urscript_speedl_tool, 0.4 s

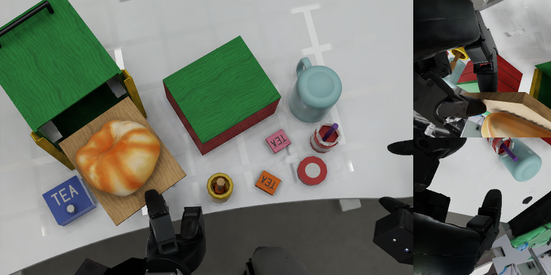R 259 771 133, -56 75 35, 14 -34 93, 62, tips -11 50 131, -10 123 130, -47 46 60. L -76 808 113, -11 -27 96, 3 -96 -26, 8, tips 4 -77 124, 4 -91 131, -43 -44 60. Camera 951, 0 97 24, 100 0 0

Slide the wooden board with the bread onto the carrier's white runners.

speedl(in_tool([0.000, 0.000, 0.000, 0.00, 0.00, 0.00]), a=5) # right
rq_move(98) # right
set_thumb([0.000, 0.000, 0.000]) # right
set_index([0.000, 0.000, 0.000]) # right
set_middle([0.000, 0.000, 0.000]) # right
speedl(in_tool([0.029, -0.013, 0.049, 0.00, 0.01, -0.01]), a=5) # left
rq_move(255) # left
set_thumb([0.000, 0.000, 0.000]) # left
set_index([0.000, 0.000, 0.000]) # left
set_middle([0.000, 0.000, 0.000]) # left
